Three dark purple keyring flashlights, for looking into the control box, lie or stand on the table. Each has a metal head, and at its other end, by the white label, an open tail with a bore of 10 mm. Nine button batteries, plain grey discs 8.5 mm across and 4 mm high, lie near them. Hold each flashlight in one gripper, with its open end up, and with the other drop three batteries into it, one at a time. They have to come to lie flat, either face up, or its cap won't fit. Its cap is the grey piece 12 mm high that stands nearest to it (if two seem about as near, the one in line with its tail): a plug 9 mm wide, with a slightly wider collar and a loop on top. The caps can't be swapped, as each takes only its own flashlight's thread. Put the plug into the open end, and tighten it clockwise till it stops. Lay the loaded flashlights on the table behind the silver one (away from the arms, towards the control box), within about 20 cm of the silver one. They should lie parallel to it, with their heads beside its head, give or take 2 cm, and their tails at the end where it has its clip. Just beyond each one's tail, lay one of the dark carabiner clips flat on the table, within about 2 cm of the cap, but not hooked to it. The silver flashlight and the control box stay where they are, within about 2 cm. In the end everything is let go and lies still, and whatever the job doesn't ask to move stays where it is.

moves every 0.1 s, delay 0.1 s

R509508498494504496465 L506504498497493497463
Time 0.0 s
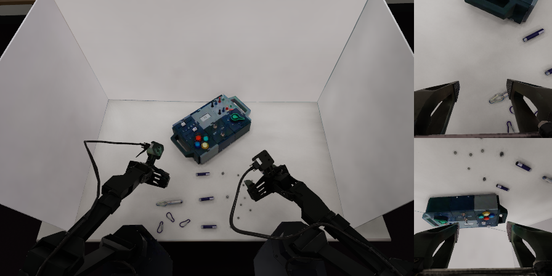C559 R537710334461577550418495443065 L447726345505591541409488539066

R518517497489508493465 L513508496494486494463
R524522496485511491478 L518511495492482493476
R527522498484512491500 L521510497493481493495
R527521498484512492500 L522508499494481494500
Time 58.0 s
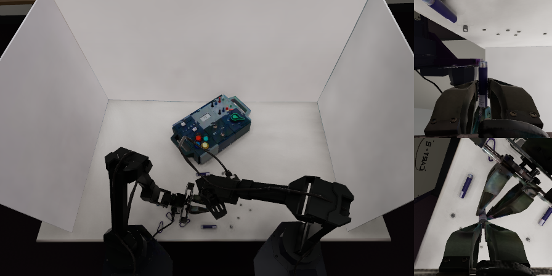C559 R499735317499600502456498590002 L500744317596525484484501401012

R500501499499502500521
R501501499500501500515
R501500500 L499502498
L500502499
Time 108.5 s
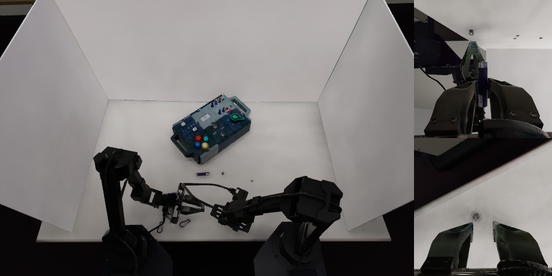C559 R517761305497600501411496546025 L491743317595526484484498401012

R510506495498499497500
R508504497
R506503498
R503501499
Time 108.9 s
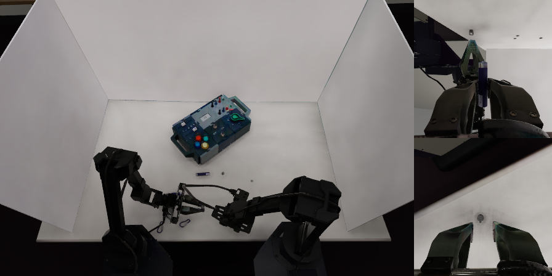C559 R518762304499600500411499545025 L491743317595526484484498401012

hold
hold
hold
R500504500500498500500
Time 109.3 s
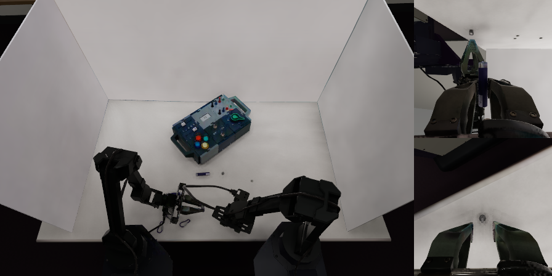C559 R519762304499600500411499545025 L491743317595526484484498401012

R500507500500497500500
R500508501501496500500
R500508500
R499508501
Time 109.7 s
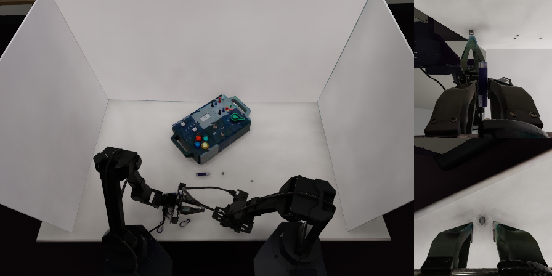C559 R519765304499600500409499542025 L491743317595526484484498401012

R499508500
R500505500
R500502500
hold
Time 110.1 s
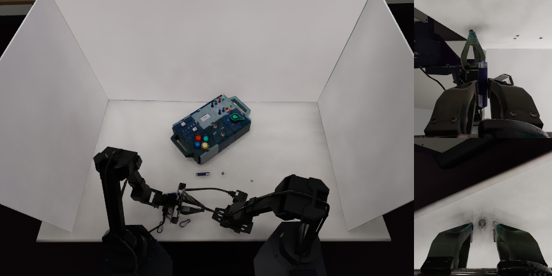C559 R519767304499600500409499541025 L491743317595526484484498401012

hold
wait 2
R499500500500500500475
R500500500500500500475
R499500500500500500488
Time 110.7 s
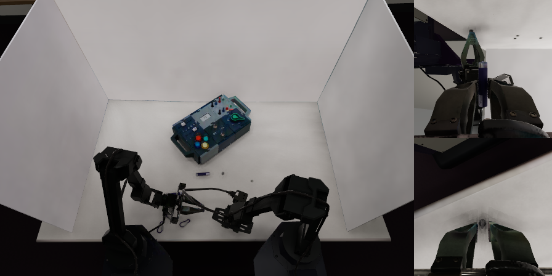C559 R519767304499600501409499541007 L491743317595526484484498401012

hold
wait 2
R500487500500495500498
R500473500500490500498
R499470500500484500498
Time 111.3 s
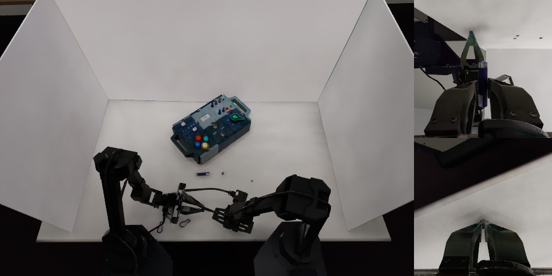C559 R519765304500600500408500538002 L491743317595526484484498401012

R498475500500480501498
R494480501500478502498
R492481502501478502498
R490481504501478502498
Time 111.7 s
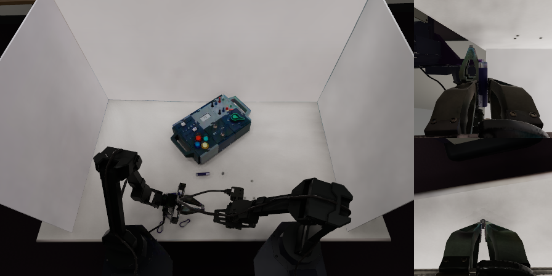C559 R521758303501600499401501515002 L491743317595526484484498401012

R488481505501477502498
R485482506501477502498
R483482506501477502498
R483483507501477502498
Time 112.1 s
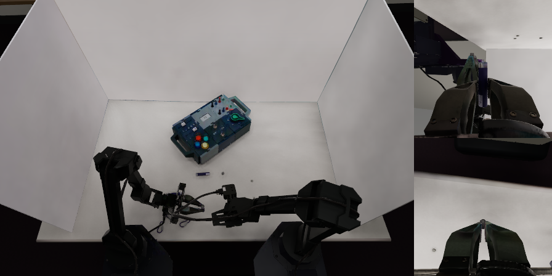C559 R519753304502600500401502486002 L491743317595526484484498401012

R482484507501477503498
R481484507501477503498
R481483508501477503498
R481482508501477503498
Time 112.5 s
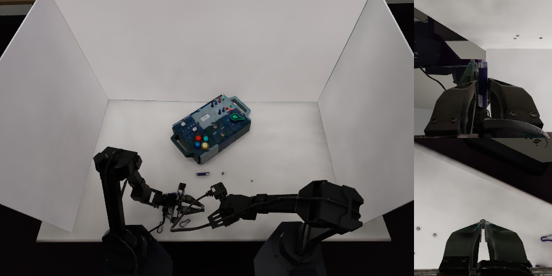C559 R516749306502600500409501458002 L491743317595526484484498401012

R481483508501477502498
R481483508501478502498
R481483508501478503498
R482483508501478502498
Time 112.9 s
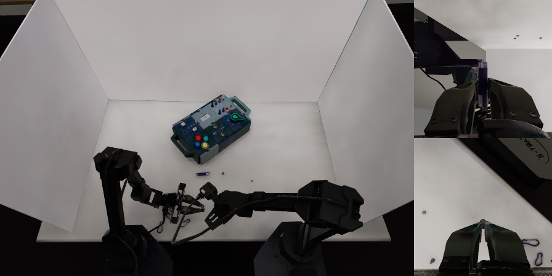C559 R512744307502600500424501435002 L491743317595526484484498401012

R482483508501477502498
R481483508501477502498
R482484508501478502498
R482484507501478502498
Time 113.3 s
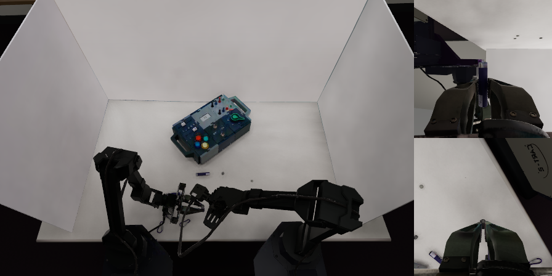C559 R508740309502600500446501416002 L491743317595526484484498401012

R482483508500477502498
R482483508500477502498
R482483508501478502498
R482483508501478502498
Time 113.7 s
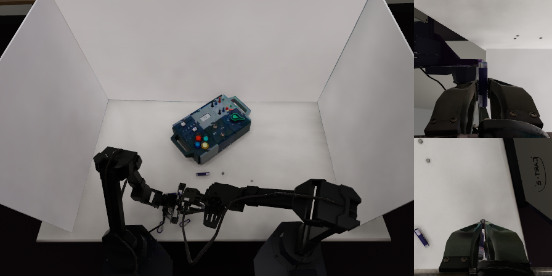C559 R504736311502600500472500404002 L491743317595526484484498401012

R481483508501478503498
R481483508500477503498
R482483508500478503498
R482483508500478502498
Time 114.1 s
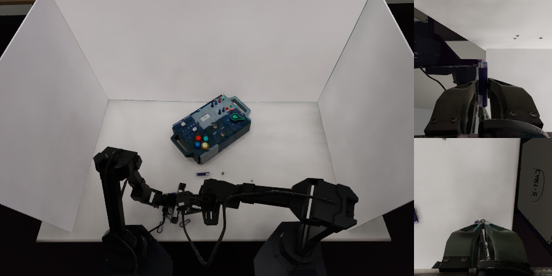C559 R500732313502600500501500400002 L491743317595526484484498401012

R482482509501478502498
R482482509501478502498
R483482508501479503499
R485487507500478503498
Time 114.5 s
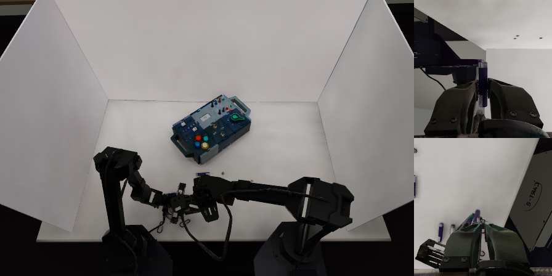C559 R496728314502600500529499404002 L491743317595526484484498401012

R486492506500478503499
R489497505500487503498
R492501504500495503498
R494502504
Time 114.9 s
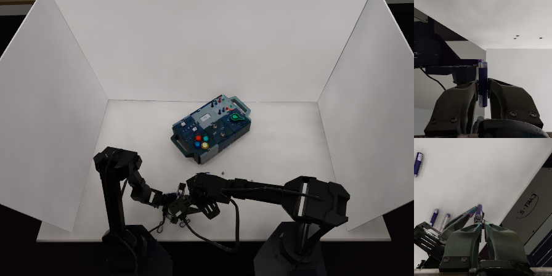C559 R494727315502600500550499413002 L491743317595526484484498401012

R495503504
R497504503
R497502503
R498499503
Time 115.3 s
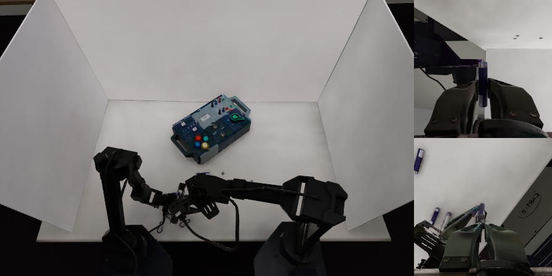C559 R493729316501600500551500414002 L491743317595526484484498401012

R498498503
R498498502
R498498502
R498497502
R499498502
R498497502
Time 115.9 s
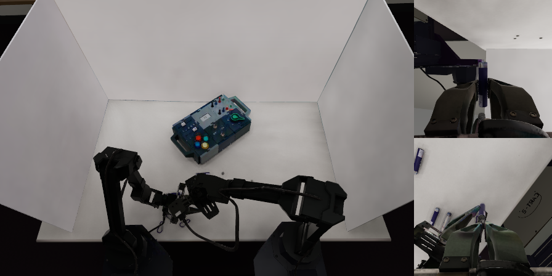C559 R493729316500600500550500414002 L491743317595526484484498401012

R499498501
R498498501
R498498501
R499498500
R499498501
R498498501
R499498500
hold
R499498500
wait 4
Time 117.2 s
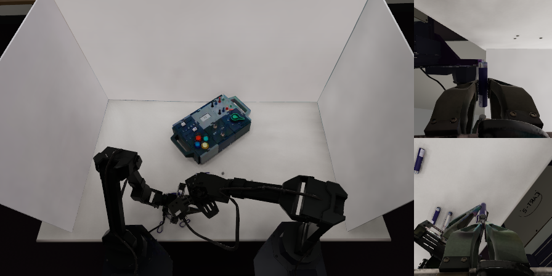C559 R492729316500600500550500414002 L491743317595526484484498401012

hold
R502505499
R503508498
R504509498
R505511498
R504512498
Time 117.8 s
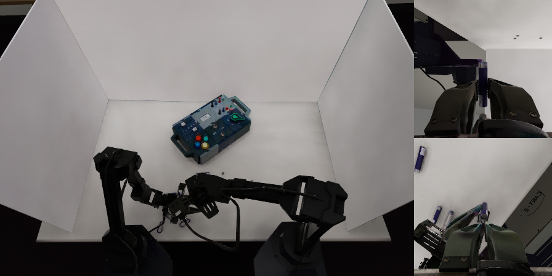C559 R492730316498600500550501414002 L491743317595526484484498401012

R503513499
R503516499499500497499
R503516499499500497499
R504515498499500497499
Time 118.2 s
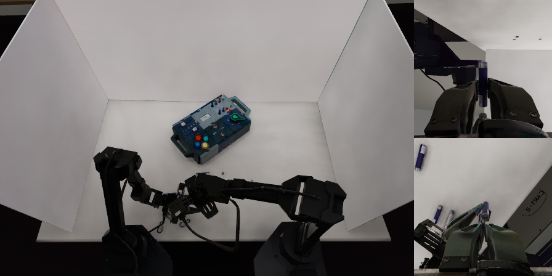C559 R491731317497600501550502414002 L491744317595527484484498401012

R505513498499500496499 L501498500
R506513497499500496499 L501498500
R506513497499500496499 L501498500
R506512497499500496499 L501498500
R506512498499500496499 L501498500
R506513497498500496499 L501498500
R506512497498500496499 L501498500
R506496497499500496499
R506480498499500496499
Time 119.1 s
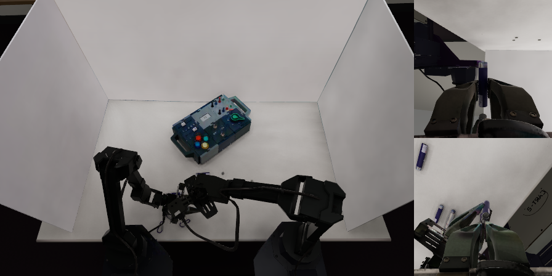C559 R491731317497600501550503414002 L491744317595526485485498401012

R505487498499500497499
R502496499 L499504500
R501506499 L499505501
R501509499 L499504501
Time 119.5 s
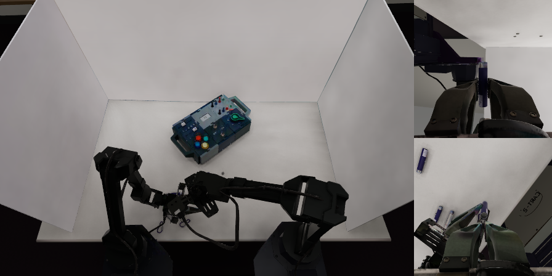C559 R492727317499600500550501414002 L492743317596525484484498401012

R502509498
R504509498
R504508497
R505509498499500497499
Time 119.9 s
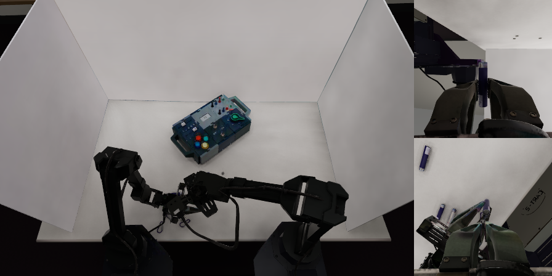C559 R491727317497600501550502414002 L492744317595526484484498401012

R505509497499500497499
R505509497499500497499
R504506498
R502503498
R502502500
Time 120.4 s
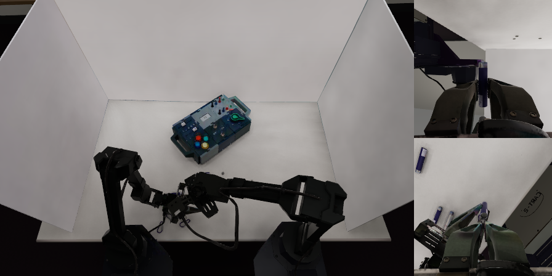C559 R492729317499600500550501413002 L492744317595526484484498401012

hold
hold
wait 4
R502504498
R504506498
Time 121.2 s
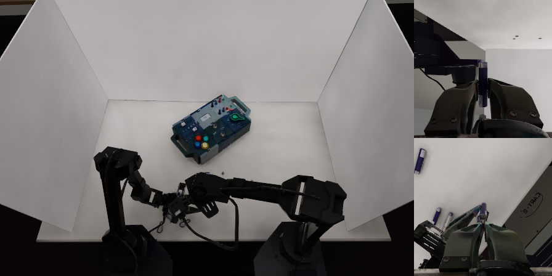C559 R492730317500600500550500413002 L492744317595526484484498401012

R503505498
R500505499
R499506500
R499508499
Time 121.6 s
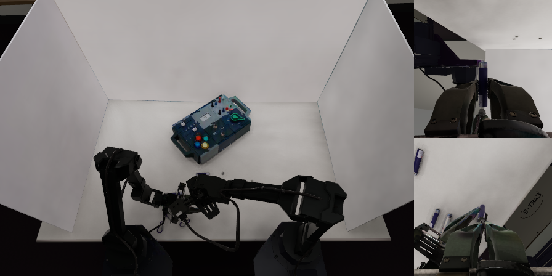C559 R493731316499600501550501413002 L492744317595526484484498401012

R499509500
R498508500
R499506499
R500504500
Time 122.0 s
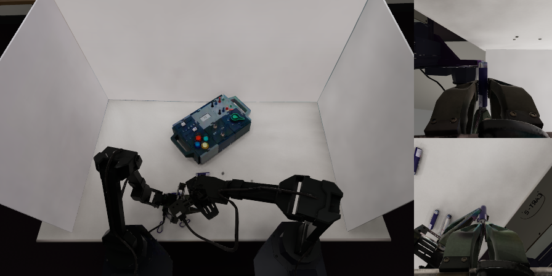C559 R492734316500600500550501413002 L491744317595527484484498401012

R499503499 L500498500
R500503500 L500498500
R500503500 L500498500
R500503499
R500503499
R500503500
R500503500
R499502500
R500503499
R500503500
R499503500
R500503499499522500499
R501502500499545500499
R500502499499557500499
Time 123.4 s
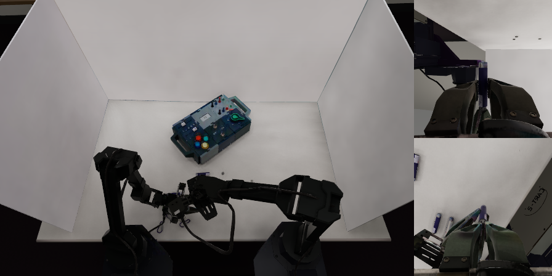C559 R492734316499600501534501406002 L491744317595526484484499401012

R501503499499559500499
R500503499499559500499
R500503499498559500499
R501503499498559499499
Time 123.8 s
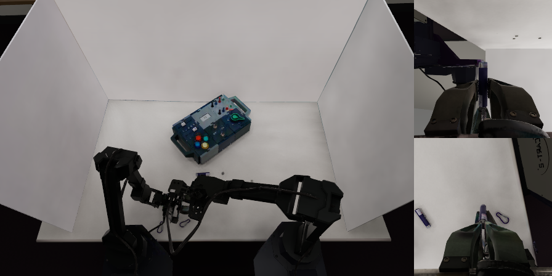C559 R492733316498600500458500409002 L491744317595526484484499401012

R501503499498560499499
R500503499499559499499
R500503500499559499499
R499503500499559499499
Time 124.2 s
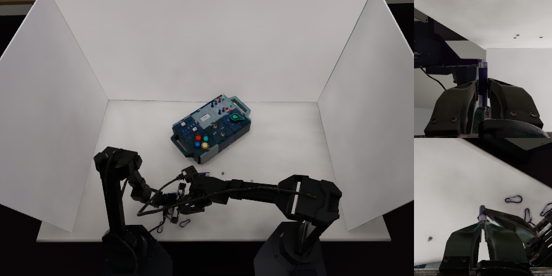C559 R491734316498600500406498466002 L492743317595526484484499401012

R500503500499559500499
R500504500499559500499
R501504500499559499499
R501504500499559499499
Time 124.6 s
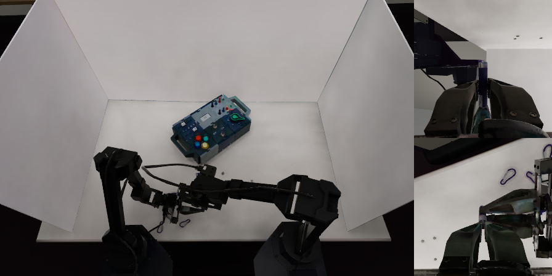C559 R491734316498600501409498542002 L491744317595526484483499401012

R501504499499559499499
R500500500500500500499
R500500500500500500499
R500500500500504500499
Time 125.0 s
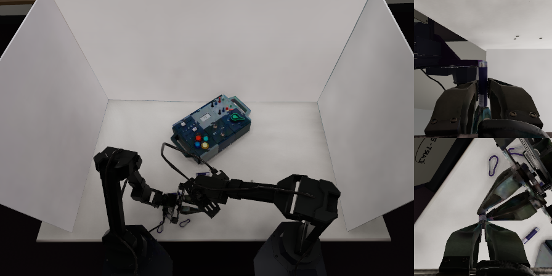C559 R491735317499600501435498576002 L491744317595526484484499401011

R500501500500508500499
hold
hold
hold
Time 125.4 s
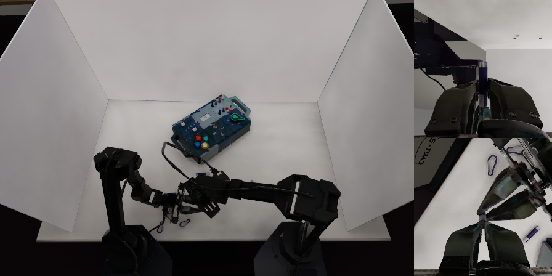C559 R491734317499600501439498579002 L491744317595526484484499401011

R500501500500500500521
R500501500500500500521
R500501500500500500514
L500502499
L500502499
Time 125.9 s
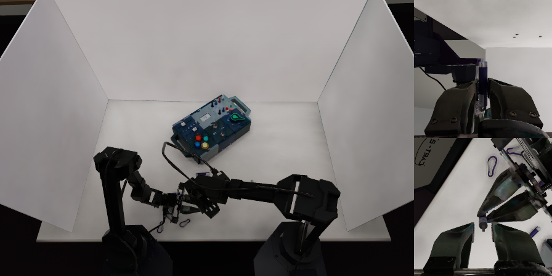C559 R490735317498600501439498579021 L492743317596525484484499401011

hold
hold
R514502505501497500500
R528504511502493501500
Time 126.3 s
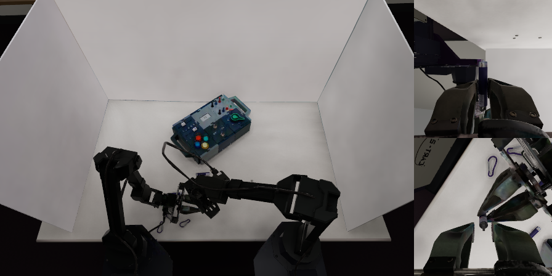C559 R491735316499600501439498579021 L492743317595526484484499401011

R529502513502493502500
R532509514502494501500
R531514514502493502500
R533518515503492503500
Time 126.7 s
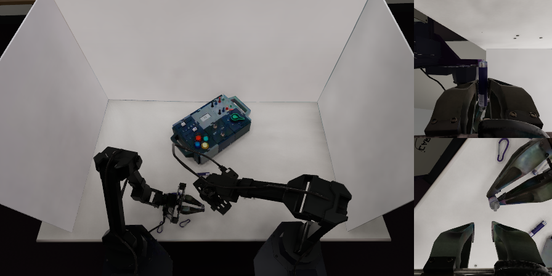C559 R501738320498600502432497573022 L492743317595526484484499401011

R525513512502495502500
R524513511502495502500 L498496502503502500490
R528516512502493502500 L496492504506504501490
R533519515502492502500 L495489505509506501490
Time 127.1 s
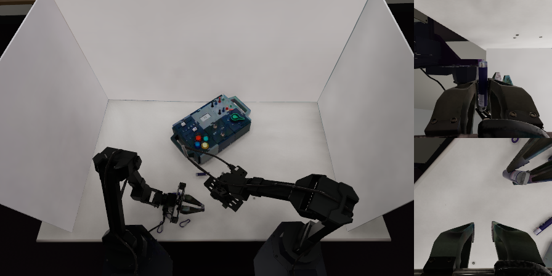C559 R510744324496600503426494567022 L491743317595526483483500401011

R524513512502495502500 L496492505507504501490
R524513511502495502500 L497497506508505501490
R527516511502493502500 L496500507510507501490
R533520514502493503500 L495502508513508501490
